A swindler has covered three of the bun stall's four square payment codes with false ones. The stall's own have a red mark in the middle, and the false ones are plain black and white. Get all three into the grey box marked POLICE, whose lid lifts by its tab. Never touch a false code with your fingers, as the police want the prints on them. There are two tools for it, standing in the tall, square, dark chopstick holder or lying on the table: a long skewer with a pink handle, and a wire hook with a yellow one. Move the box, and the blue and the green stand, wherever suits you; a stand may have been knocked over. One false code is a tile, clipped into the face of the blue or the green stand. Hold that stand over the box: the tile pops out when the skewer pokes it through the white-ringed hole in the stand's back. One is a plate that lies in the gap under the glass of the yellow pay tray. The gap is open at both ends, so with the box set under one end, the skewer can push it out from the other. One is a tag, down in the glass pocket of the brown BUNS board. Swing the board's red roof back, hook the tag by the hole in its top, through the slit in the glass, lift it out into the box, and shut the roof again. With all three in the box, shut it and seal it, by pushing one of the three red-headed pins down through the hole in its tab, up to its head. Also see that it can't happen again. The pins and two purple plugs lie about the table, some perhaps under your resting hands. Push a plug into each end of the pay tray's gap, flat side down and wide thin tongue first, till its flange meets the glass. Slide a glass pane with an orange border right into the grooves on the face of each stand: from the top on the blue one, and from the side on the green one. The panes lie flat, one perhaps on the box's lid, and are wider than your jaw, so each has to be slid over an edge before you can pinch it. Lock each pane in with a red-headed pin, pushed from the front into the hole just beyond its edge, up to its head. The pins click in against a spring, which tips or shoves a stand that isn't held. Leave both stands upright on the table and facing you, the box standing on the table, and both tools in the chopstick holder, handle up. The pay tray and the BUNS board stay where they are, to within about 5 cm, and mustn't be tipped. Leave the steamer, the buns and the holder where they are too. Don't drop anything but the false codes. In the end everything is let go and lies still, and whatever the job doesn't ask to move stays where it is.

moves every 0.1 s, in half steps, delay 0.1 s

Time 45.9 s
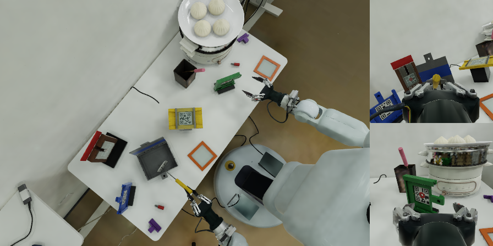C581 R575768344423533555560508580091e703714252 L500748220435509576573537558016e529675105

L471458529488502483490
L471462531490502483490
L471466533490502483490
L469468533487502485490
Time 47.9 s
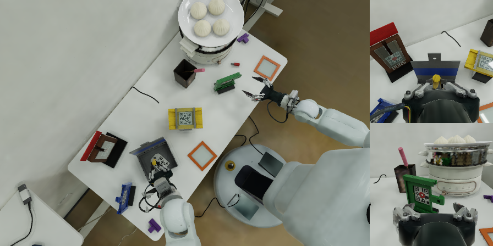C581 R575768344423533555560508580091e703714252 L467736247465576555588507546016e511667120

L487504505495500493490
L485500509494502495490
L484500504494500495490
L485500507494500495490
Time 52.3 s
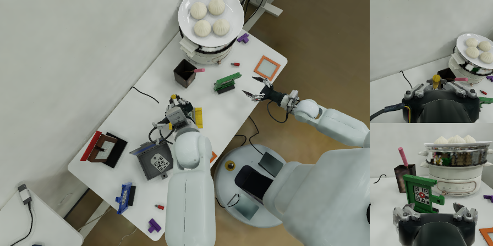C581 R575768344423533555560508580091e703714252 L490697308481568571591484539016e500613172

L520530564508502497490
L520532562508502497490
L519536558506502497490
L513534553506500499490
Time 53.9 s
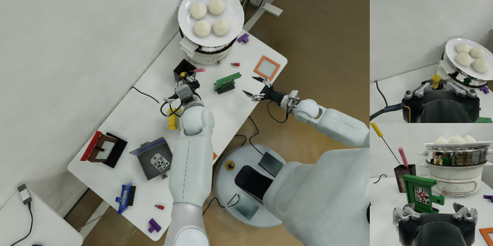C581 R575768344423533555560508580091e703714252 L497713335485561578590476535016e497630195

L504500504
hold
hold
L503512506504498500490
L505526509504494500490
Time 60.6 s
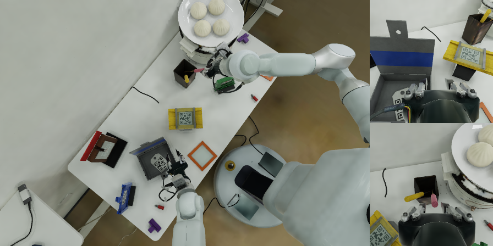C581 R520738349462587532574508567037e635692334 L483765257473566570591494541043e500659135

Re506460521 L488528433496498502500e527508452
Re508448525 L487528430494498501500e529510453
R503498508 L486526432496498502500
L484526432
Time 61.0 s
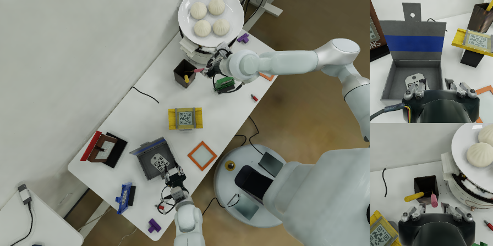C581 R520738349462587533574507567037e636686337 L481770242471567568591497541043e506659125

R500504498e504458518 L486528436496498502500
R500504498e504446520 L487526443
R503496508 L492518457498498502500
L495514471
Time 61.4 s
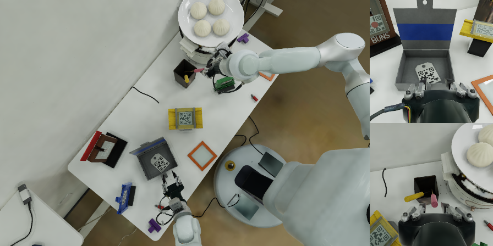C581 R520738349462587533574507567037e636681339 L478774232470568567591499542043e509659120

R500504498e503458514 L496512478
R502504498e502450516 L494510475
R503496508 L495512473498500502500
L496510478
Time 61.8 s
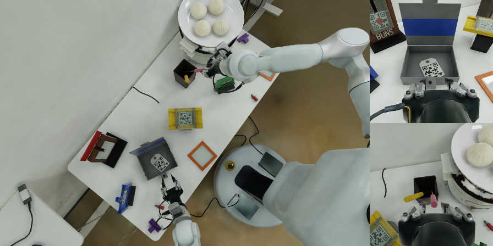C581 R520738349462587532574507567037e637677340 L478775229469568567591500542043e511658118

R500504496 L498508482
R500502496e499458512 L496510482
Re499454512 L498510482
R501494508 L498510482498498500500
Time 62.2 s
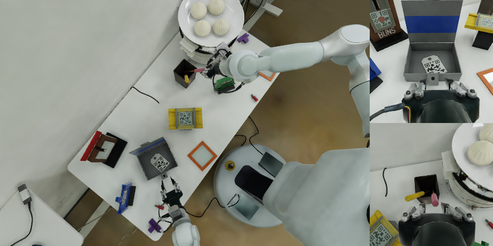C581 R520738348462587532574508567037e637674341 L477776226469568566591500542043e512658117

L497508486
L499504494
L501504494
L501504494
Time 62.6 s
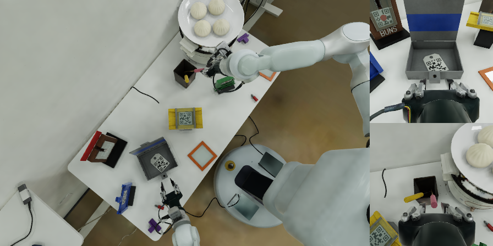C581 R520738349462587532574507567037e637672342 L477777224469568566591501542043e512658117

L500504496
L500504496
L500504496
hold
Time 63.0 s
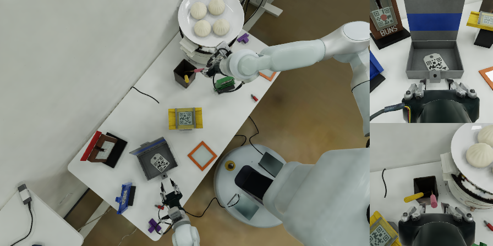C581 R520738349462587532574508567037e637671342 L477777224469569566591501542043e512658117

hold
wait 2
R496512504 L497508508
R491522507 L493516515
R489532509 L490520521
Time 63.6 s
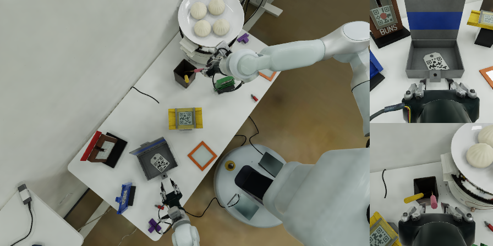C581 R519739350462587532574508567037e636671342 L476779225469569566590500543043e511659118

R487534505498498500500 L488520517
R490530503e492494501 L491516515
R498520504e494488501 L493508509
R496510504 L493506509
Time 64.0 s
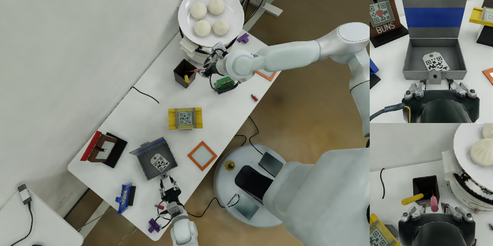C581 R517745351461587531574509567037e635672342 L475783228469569565591500542043e508661123

R492510503 L493506511
R492514503 L493506511
R494516503 L493506511
R494518501 L493508511
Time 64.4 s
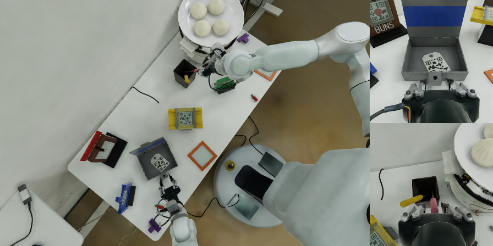C581 R516746353461587531574509567037e634671342 L474785229469569565591500542043e506662125

R494516499500498500500 L493506511
R498512498500498500463e498490502 L493502505500500500460
R502508498500500500463e500490502 L496498504500500500460
R500500502500500500475 L498498502500500500469
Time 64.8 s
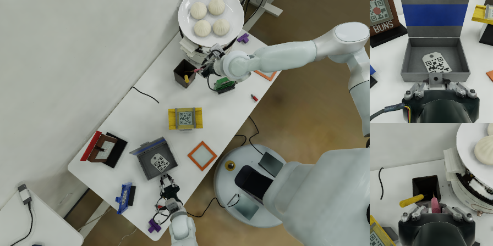C581 R515749352461587531573509567017e633671342 L473786230469569565591500542030e505663127

R498498502500500500485 L498498502500500500471
R500498500500500500485 L498498502500500500471
R500498500500500500485 L498498502500500500471
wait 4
R502488500 L499488506
R504476500 L497478508
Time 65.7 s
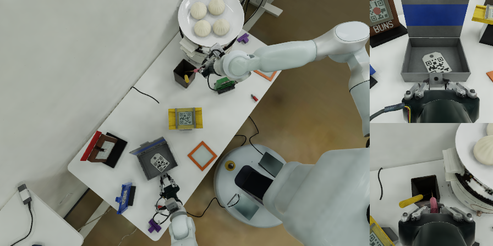C581 R516748353461587531574509567016e633670342 L473785231469570565591500542030e505662127

R506460501 L489478529502506502490
R508450499 L483480553502512502490
R511438493 L473484570502514502490
R515430487 L467488571502514502490
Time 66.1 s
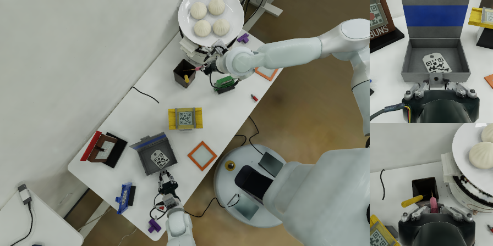C581 R518741352462587531574509567016e635668343 L472783237473570566593500537030e504662129

R509454491 L476492542502510502490
R509454489 L476492538502508502490e492512519
R518446482e514462505 L477496548500510502490e489516529
R509446485e512460505 L481492548502508502490
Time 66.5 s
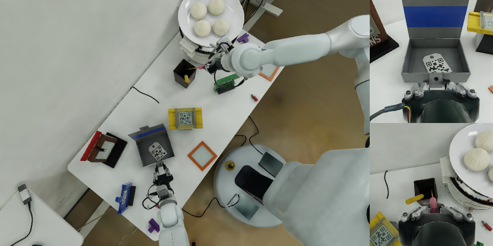C581 R521731349462587530574509567016e638664343 L468783246479570568595500530030e501664136

R513444491 L482492544502510502490
R520440484 L478498544502510500490
R514438483 L475492548502510502490
R520440484503496506490 L473492552502510502490
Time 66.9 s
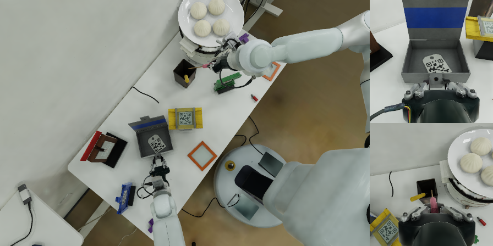C581 R524719346462587531574509567016e640657344 L465783255484570570597500522030e498666143

R534442481503494510490e554466501 L470494559502512502490
R527460489501496506490e544466500 L476492544502508502490
R535476487505494511490 L476492546502510502490
R547484472504490516490 L473496556500514502490
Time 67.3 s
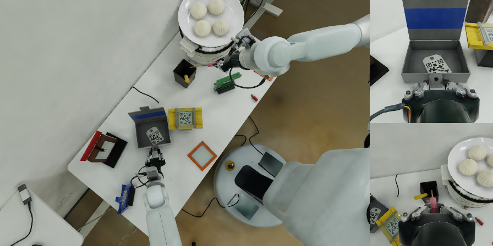C581 R528709342455584531570512570016e649652344 L461782265489570571599500515030e495668153

R562494464504490518490 L471494570502514502490e494524558
R560498460504490520490 L472494564502512502490e497526554
R559506453504488518490 L496498540502506502490
R559510453504488518490 L524500526500504502490
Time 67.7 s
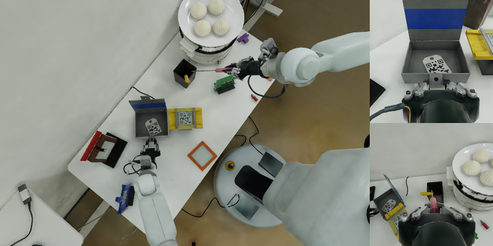C581 R539706333439574529560520577016e670653339 L457782277496569572600501505030e494671162

R557526455504490518490 L549504513
R556542457502490516490 L561506510
R552556459503490514490 L548518503
R548562464503490514490 L532528499
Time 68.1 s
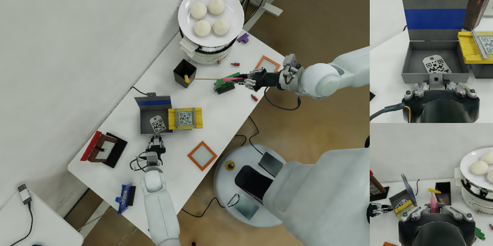C581 R547710325427563526551524583016e687653332 L465782279496569572600501504030e494671163

R544570464501488514490 L516522498
R543574468501490514490 L510514497e504514496
R541578470501490514490 L504506496e503510494
R539582470501490514490 L504506496
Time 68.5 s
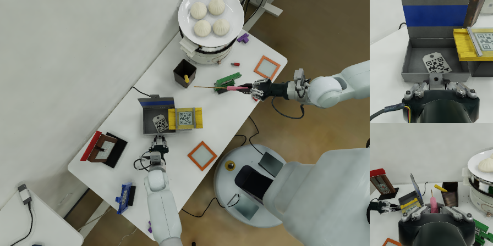C581 R552719319416550521539528588016e697650325 L467785280496569572600501504030e495673163

R539584476501490514490 L502506496
R537586473501488512490 L502504496
R533586473503488512490 L502504496
R529584473503488514490 L502504496
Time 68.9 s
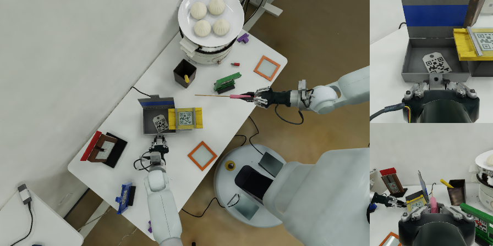C581 R558732314408537515527530592016e696651325 L467785279497569572600501504030e495674162

R527586470503488514490 L502504498
R527584470503486514490
R525582468503486514490
R525582470503486514490e497586490
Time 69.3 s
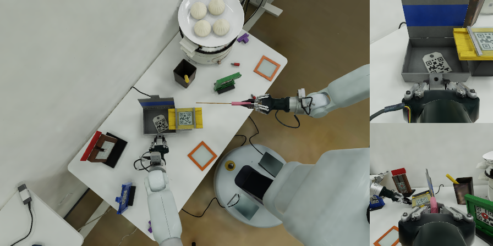C581 R563746310403521508514529595016e689660330 L467785279497569572600501504030e495674162

R516556477501490508490e518564478
R522552484501494510490e547578452
R528560485501494512490
R530562483501494512490e559590425
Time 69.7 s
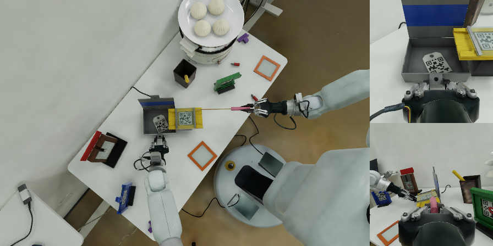C581 R563753306401515501505528596016e690670328 L468785279497569572600501504030e495674162

R527550493501498506490e546564440
R526546498500502502490
R515530493499498506490
R511524493499498506490
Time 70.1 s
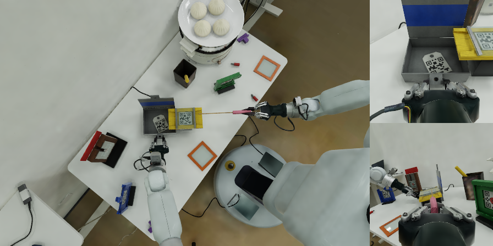C581 R567761304400509498500527596016e697682318 L468785279497569572600501504030e495674162

R509520495500500504490
R507518493502498504490
R507516495502498504490e516532463
R508516497500498504490
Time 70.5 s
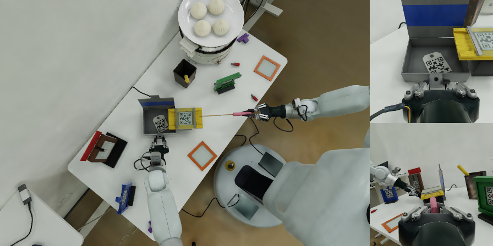C581 R568764303400506496497526597016e699688312 L468785279497569572600501504030e495674162

R509518495500500504490
R504512498e508520475
R502504496
hold
